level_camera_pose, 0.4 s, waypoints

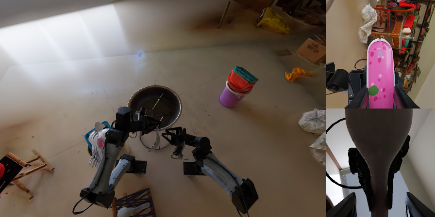R 14 652 252, -93 -33 16, 34 -94 6, 51. L -28 643 300, 95 24 21, 22 -97 13, 25. Camera 1352, 0 85 52, 100 0 0
R504663313407467516534406506051 L493661325595524521522403513025

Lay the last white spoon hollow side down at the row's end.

R493660316407467517534406507051 L493661325595524520522403513000
